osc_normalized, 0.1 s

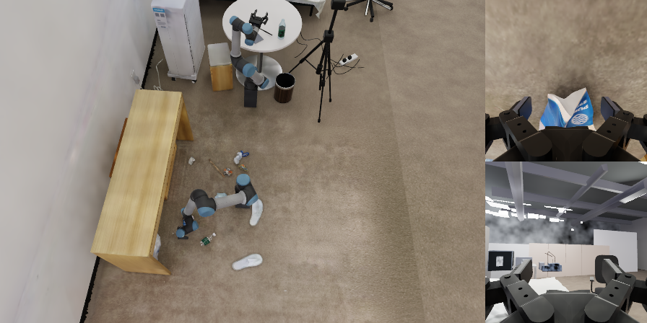R -67 -614 1212, -30 -91 30, -95 32 2, 85. L 506 913 45, 1 -43 -90, 100 2 0, 85. Camera -81 1750 3136, 3 -45 -89, -100 -7 0

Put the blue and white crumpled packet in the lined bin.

[0.000, 0.000, 0.000, 0.000, 0.000, 0.000, -0.99, -0.002, -0.004, -0.012, 0.000, 0.000, 0.000, -1.00]
